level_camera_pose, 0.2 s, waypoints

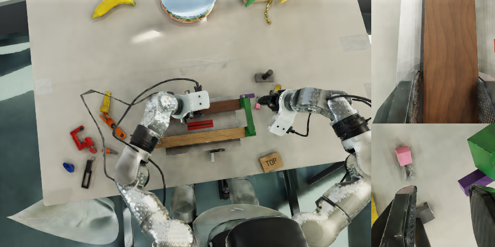R 240 730 178, -34 92 18, -88 -38 27, 32. L 47 755 163, 64 76 9, 14 0 -99, 30. Camera 833, 0 99 16, 100 0 0
R560683294466592518412462527032 L512689291564576509514500401030

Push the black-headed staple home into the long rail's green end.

R565686288477596518406473522034 L512689291564576509514500401000
